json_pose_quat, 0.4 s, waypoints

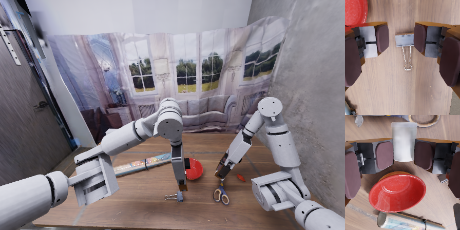R 489 -275 102, -4 33 -94, -83 51 21, 23. L 423 -70 121, 5 -16 -99, -100 7 -7, 45. Base. Camera 49 -3 717, 89 -2 -46, -2 -100 0
{"right": {"position": [0.489, -0.275, 0.102], "rotation": [0.063, -0.470, 0.866, 0.156], "gripper": 0.023}, "left": {"position": [0.423, -0.070, 0.121], "rotation": [0.035, 0.676, -0.732, 0.077], "gripper": 0.045}, "base": [0.000, 0.000, 0.000]}

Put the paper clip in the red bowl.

{"right": {"gripper": 0.022}, "left": {"position": [0.423, -0.068, 0.118], "rotation": [0.034, 0.681, -0.728, 0.073], "gripper": 0.074}}
